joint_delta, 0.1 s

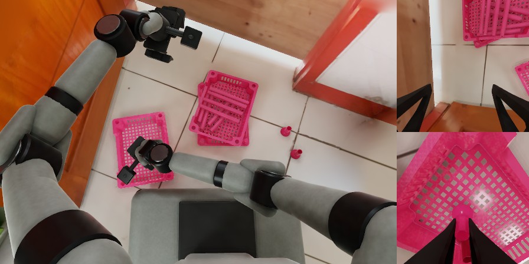R joints -15 -13 -74 -60 -66 18 -66, 311 218 38, 2 12 -99, 62 78 11, 17. L joints -44 37 -39 -89 -22 3 -67, 580 107 310, 25 -34 -91, -86 34 -37, 88. Camera 121 57 942, 30 -2 -95, -1 -100 1

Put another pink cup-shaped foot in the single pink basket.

R503496503504500496507483 L500500500500500500500502
